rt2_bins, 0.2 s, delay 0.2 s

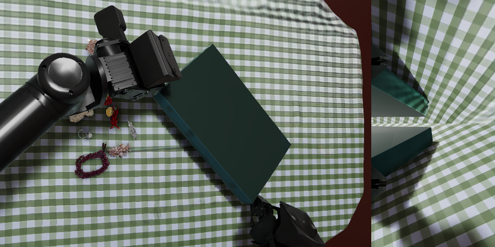R 135 -239 72, 56 -7 -82, -73 43 -53, 0. L 420 11 74, 6 -55 -83, 36 -77 53, 0. Camera 300 204 867, 3 -31 -95, 0 -95 31

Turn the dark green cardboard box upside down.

0 128 129 123 135 136 128 255 128 130 122 137 135 128 255
